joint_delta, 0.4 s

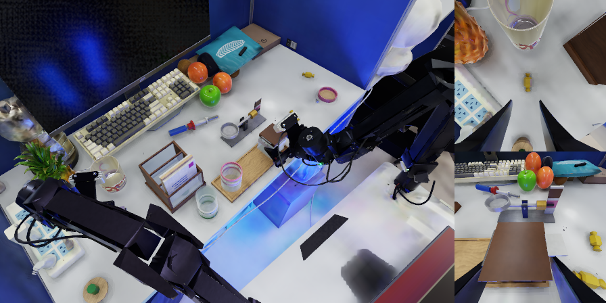R joints 50 96 36 24 38 24, 334 -74 57, 86 9 -50, 10 -99 0, 79. L joints 25 118 102 -60 17 55, 429 456 80, 29 -18 -94, -51 -86 1, 42. Camera 18 368 766, 44 -35 -83, -62 -78 0

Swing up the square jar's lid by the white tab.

R544396474392518544501 L500500500500500500499
